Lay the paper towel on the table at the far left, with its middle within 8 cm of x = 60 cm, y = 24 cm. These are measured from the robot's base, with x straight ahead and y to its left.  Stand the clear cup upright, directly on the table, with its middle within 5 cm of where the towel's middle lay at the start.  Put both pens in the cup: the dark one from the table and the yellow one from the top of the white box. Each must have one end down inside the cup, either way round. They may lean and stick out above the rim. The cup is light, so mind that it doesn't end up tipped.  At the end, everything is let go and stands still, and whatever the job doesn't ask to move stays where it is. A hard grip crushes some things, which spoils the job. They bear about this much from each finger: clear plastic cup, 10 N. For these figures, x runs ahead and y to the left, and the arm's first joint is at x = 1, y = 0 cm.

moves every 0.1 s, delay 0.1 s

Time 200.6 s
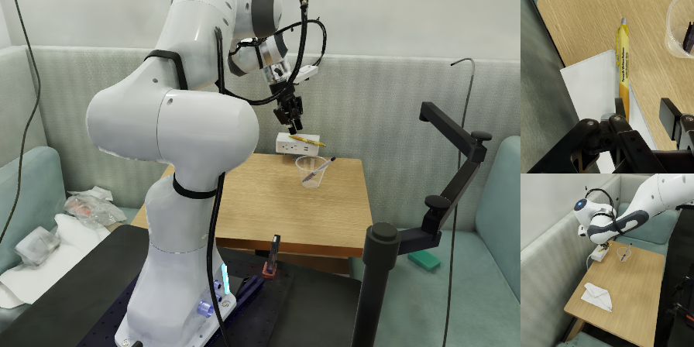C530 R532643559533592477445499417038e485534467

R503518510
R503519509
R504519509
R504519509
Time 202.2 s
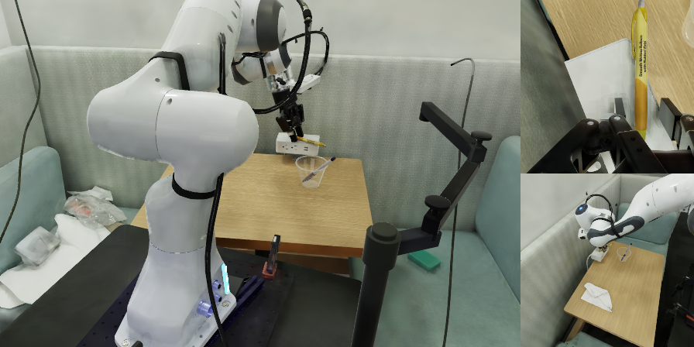C530 R533650562531593479446499416038e487541468

R499498498
R500498497
R500498497
R500498497
R500498497
R500498497
R500498497
R500498497
R500498497
R500498497
R500498497
R500498497
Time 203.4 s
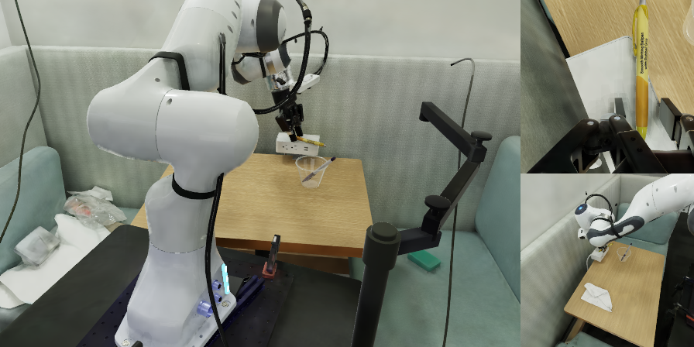C530 R532650563531593480446500416038e487541468

R500498498
hold
hold
hold
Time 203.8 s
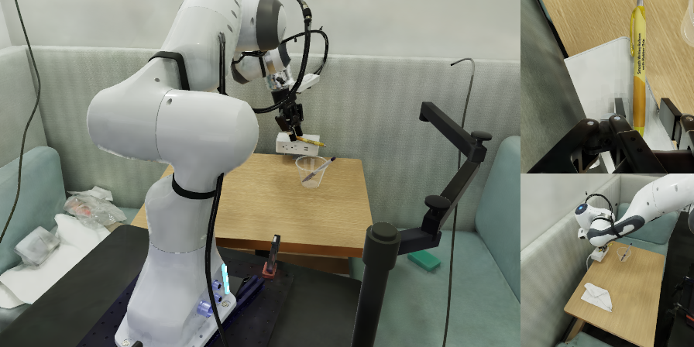C530 R532649562531593479446499416038e487540468

R501500500500500499462
R501501500500500499462
R501501500500501500464
R501501500500501500474
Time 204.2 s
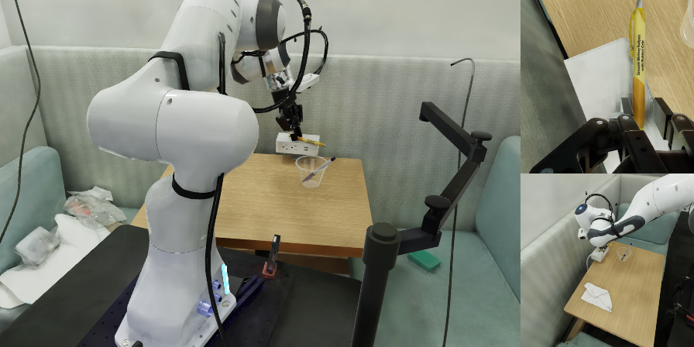C530 R532649562531593479446499416021e486540468

R501500501500501500484
R500500501501501500489
R500500501501501500489
R500500502501501500489
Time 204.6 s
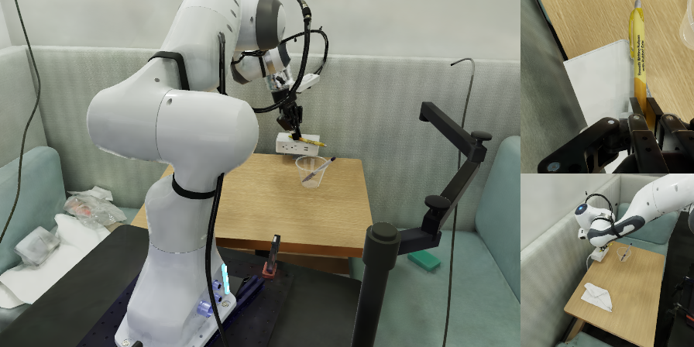C530 R532649562531593479446499416011e486540468

R500500502
R500500502
R500500502
R500500502
R500488500
R500475499501500501490
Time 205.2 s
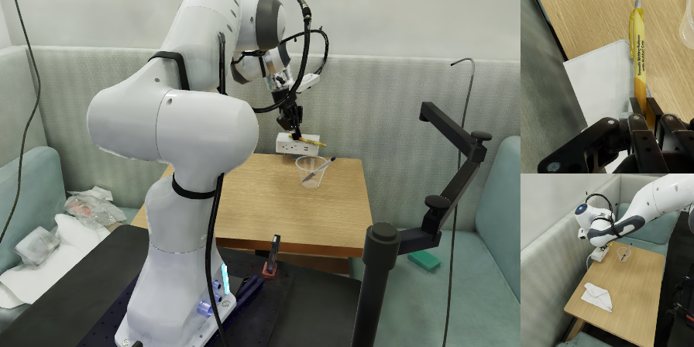C530 R532649562531593479445500416011e487539468

R499467492505500508490
R497464484509500515490
R495469477512499522490
R495474472514498526490
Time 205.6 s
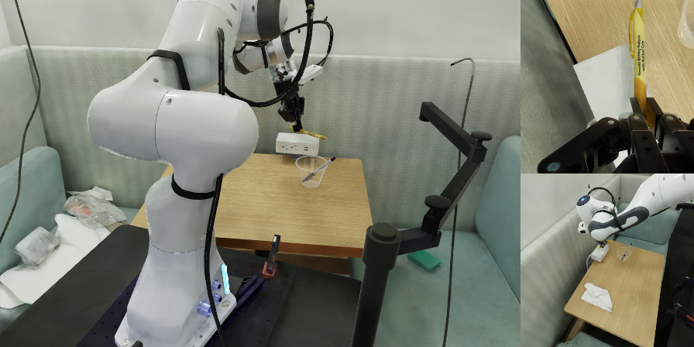C530 R533640562524596486444502417011e490531463

R493479468514497527490
R490482466515497526490
R488483463515497525490
R487483460516497525490
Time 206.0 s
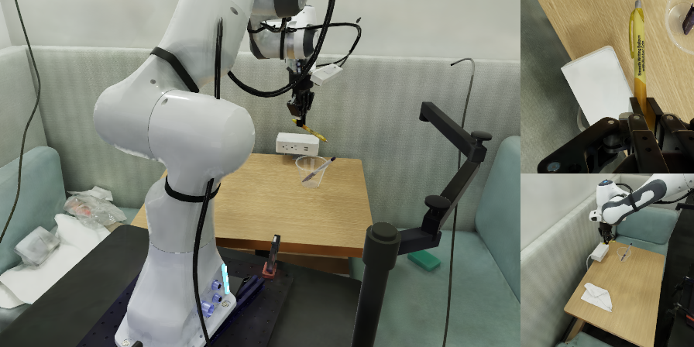C530 R534635556501600499443500418011e497519454

R488483455516497524490
R490483454516497522490
R492486463513498516490
R493487468512498514490
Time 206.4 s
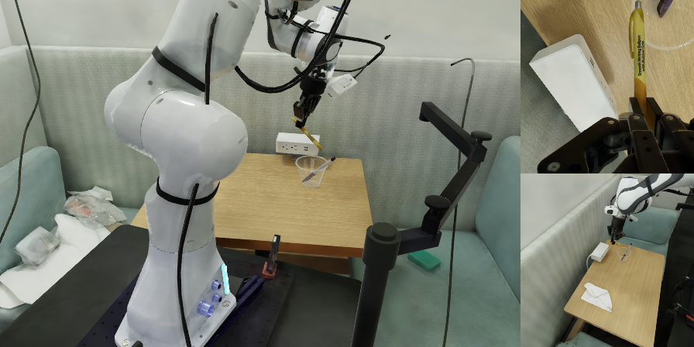C530 R532631544477596513443497418011e504510442

R491489475511498512490
R492490479510498511490
R495491482510498509490
R497492487508498507490
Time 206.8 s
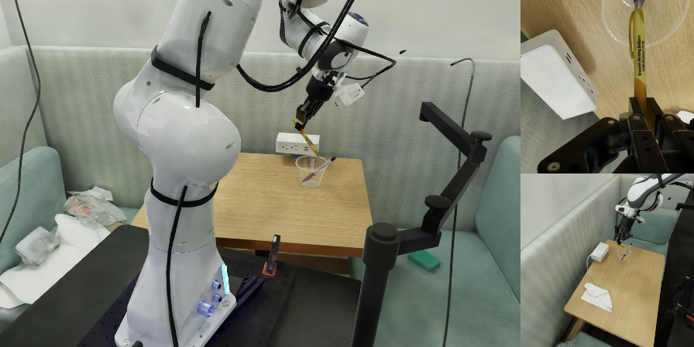C530 R530629536465591521444497417011e507505434

R497492490507498506490
R497492492507498506490
R496491493507498506490
R497491492507498507490
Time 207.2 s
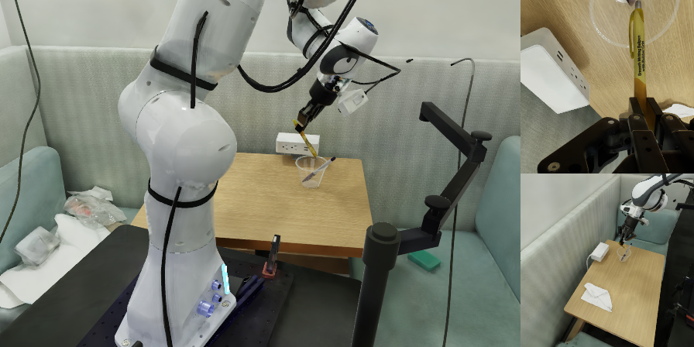C530 R530628533459588526444498417011e509504430

R497490491507498507490
R498490492506498506490
R498491495505498504490
R498491498504498502490
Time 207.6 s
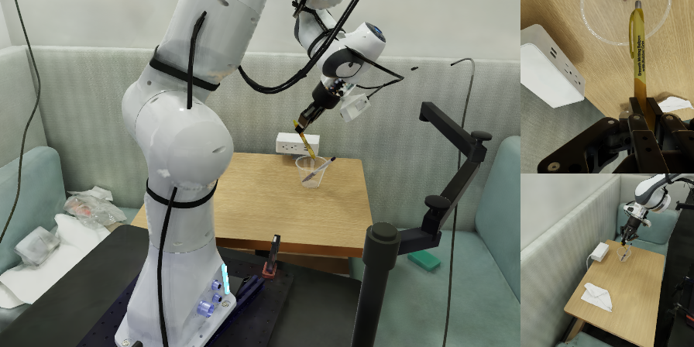C530 R530628530455585528444497417011e510503428

R497491500504498502490
R497491501504498501490
R498492501504498501490
R499492501504498501490
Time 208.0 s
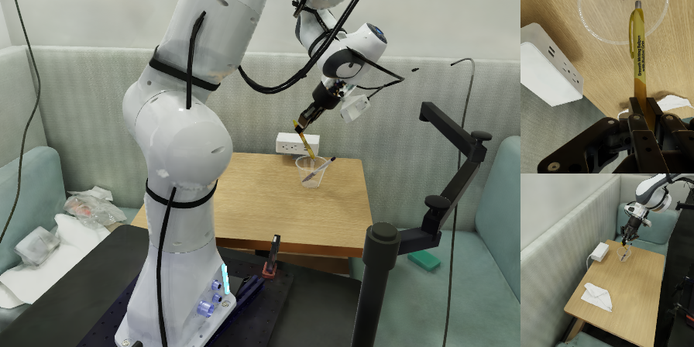C530 R529627530454584529444498417011e510503428

R500494500503499501490
R500496500
R500498500
hold
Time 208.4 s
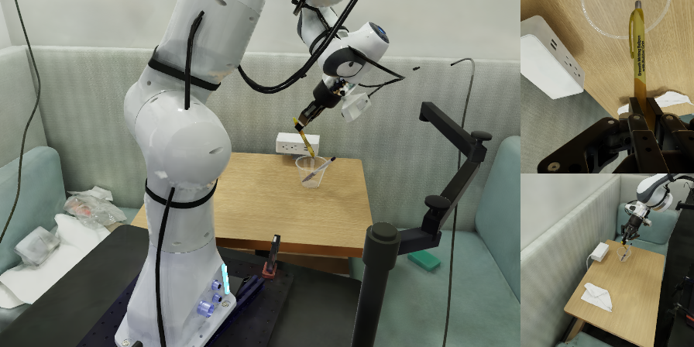C530 R529626530453583531445500417011e510503427

hold
R499512500
R500524500
R501535501
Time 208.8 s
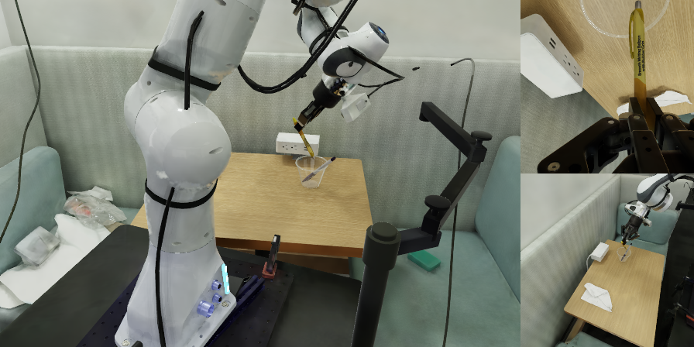C530 R528626529453583530446499416011e511503427

R503541503
R505542505
R505538506
R506532507
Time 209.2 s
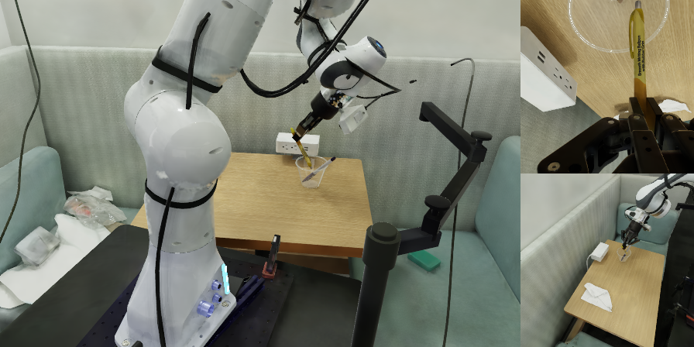C530 R528634528452582530446499416011e513506428

R507524508
R508520509
R508518509
R508518509
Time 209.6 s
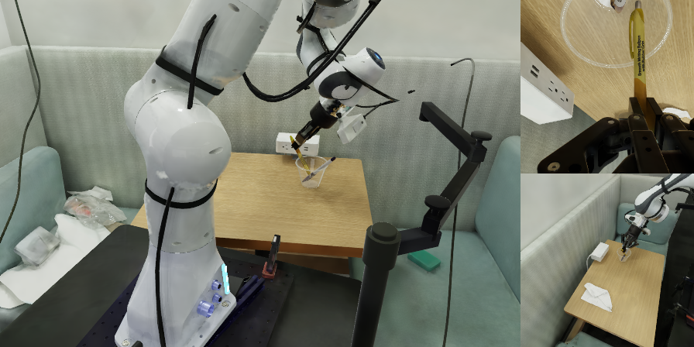C530 R527640528451582530445499416011e516509429

R508519509
R507520509
R507521509
R507518510500500498518
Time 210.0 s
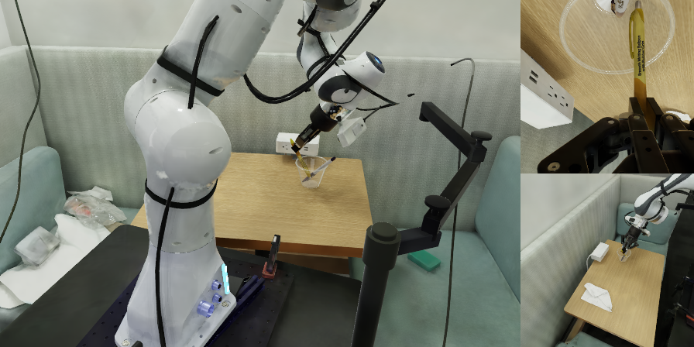C530 R527642528451582531445499416011e517510430

R507515510500500498518
R508513510500500498518
R508511509500500498509
R508511508
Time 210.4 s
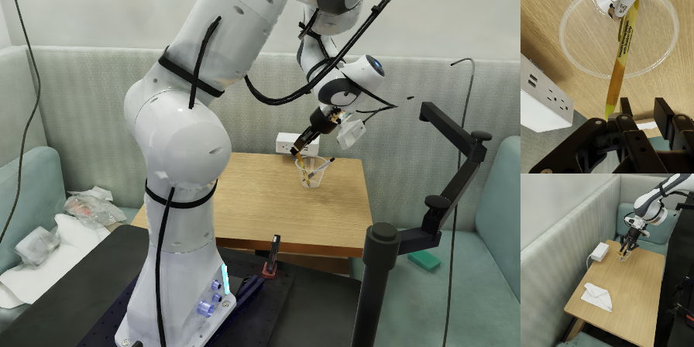C530 R528644528451582531445499416029e518511431

R506510507
R504508505
R502505502
R502502500
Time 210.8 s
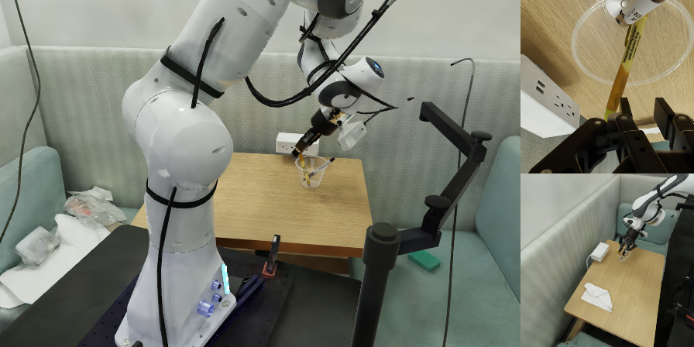C530 R529646530452582531445500416028e518513432

hold
R501498498
R500498498
R499498498
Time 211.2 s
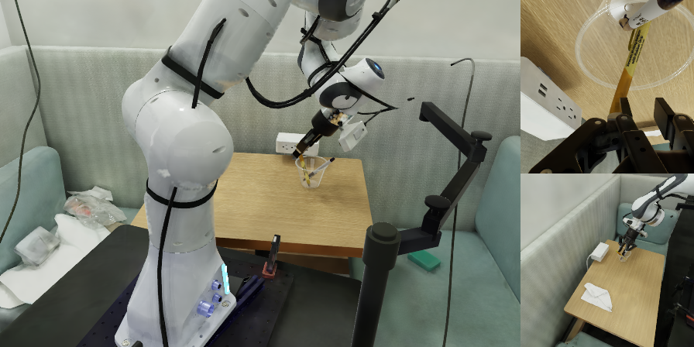C530 R529647530453583531446500416028e519514433

R499498498
R499498498
R499498498
R499498498
R499498498
R499498498
R499498498
R499498498
R499498498
R498499498
R498499498
R498499498
hold
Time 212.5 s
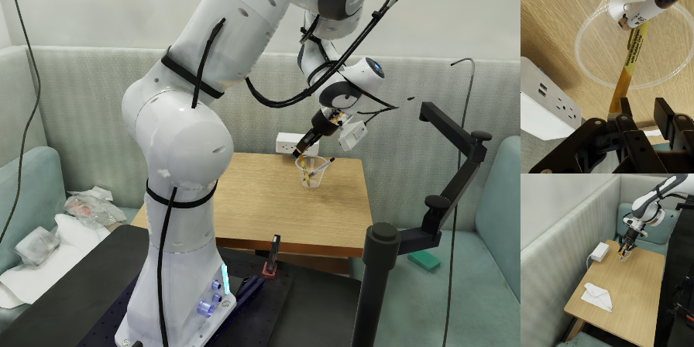C530 R529646530453583531445500416028e518514433

hold
hold
hold
R502491499497500495500
R504481498493500490500
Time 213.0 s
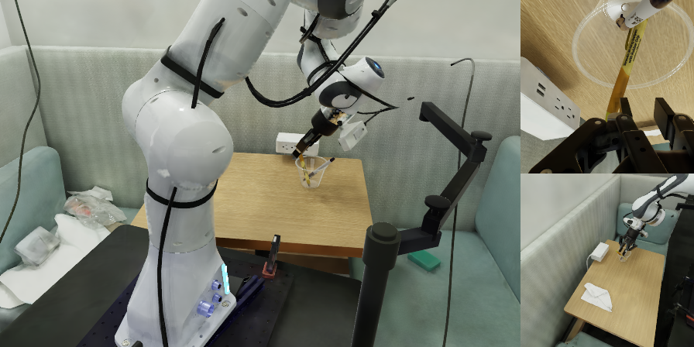C530 R529646530453583530445499416028e517513433

R506469497490500484500
R507460497488500480500
R508457498487500478500
R508457499487501477500
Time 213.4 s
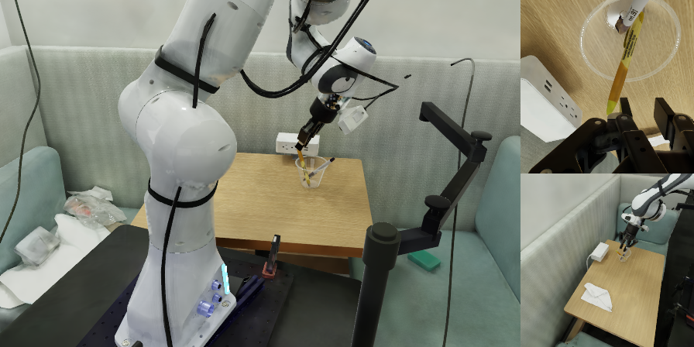C530 R531639529465591521446499416028e511507433

R509464500488501479500
R509471501489501482500
R507483501493501489500
R505493502496501494500
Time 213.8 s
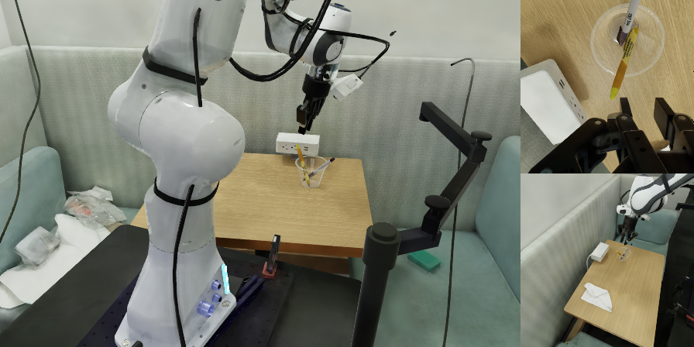C530 R533627529484598510445500416028e500500433

R505500502
R505503502
R503503503
R501503505
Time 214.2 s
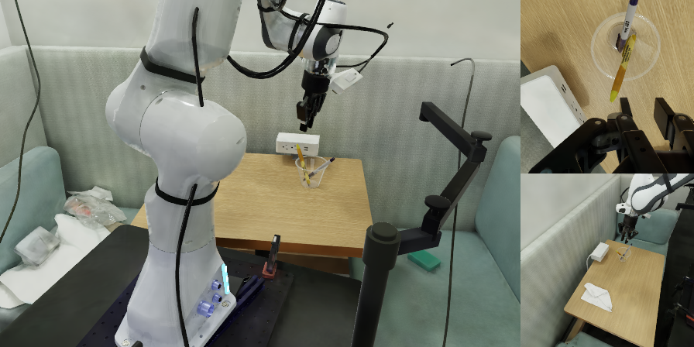C530 R534626528488599508444499417028e498499433

R500503506
R500502506
R501502505
R502502504
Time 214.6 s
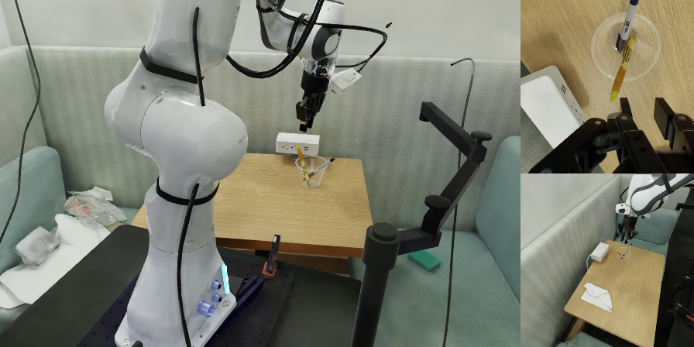C530 R534626529488599507445500417028e497499433

R502502503
R501502502
hold
hold
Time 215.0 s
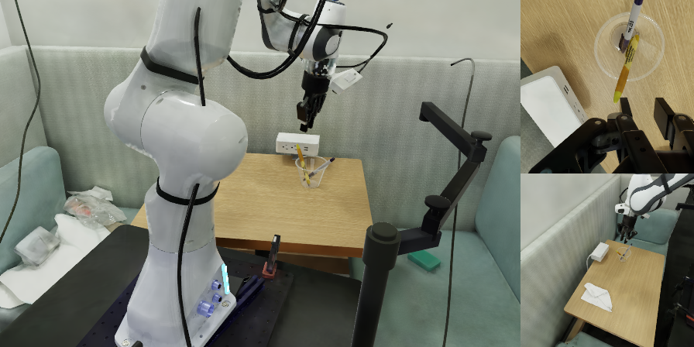C530 R535626530488599507445499417028e498500434

hold
hold
hold
hold
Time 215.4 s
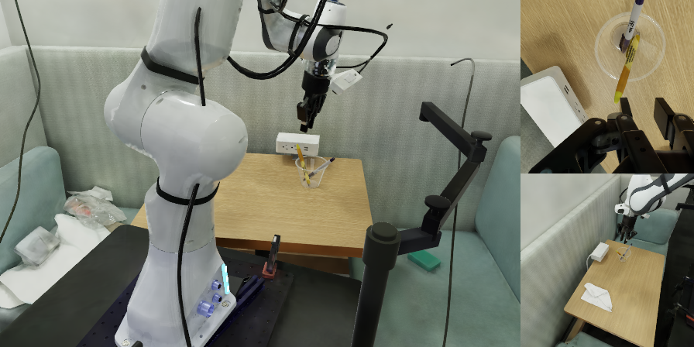C530 R535627530488599507445499417028e498500434

hold
hold
hold
hold
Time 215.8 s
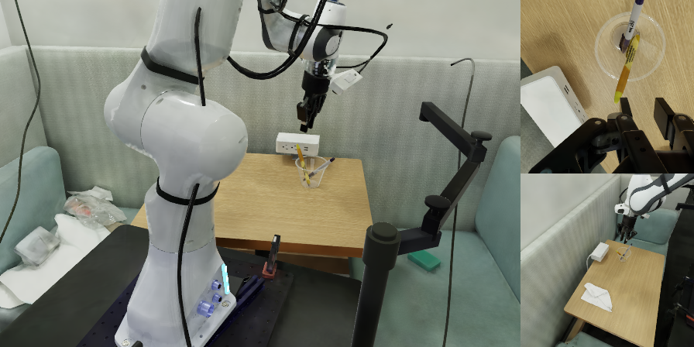C530 R535627530488599507445499417028e498500434

hold
hold
hold
hold
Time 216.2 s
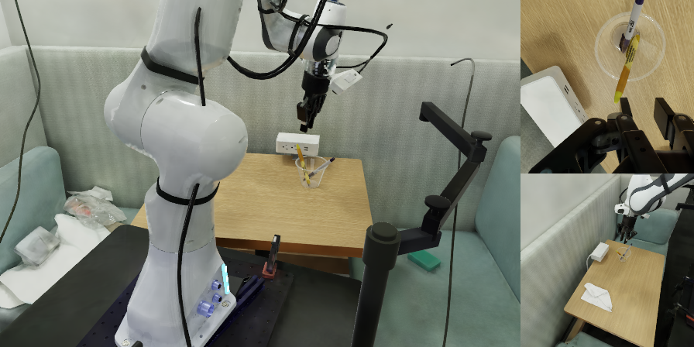C530 R535627530488599507445499417028e498500434

done
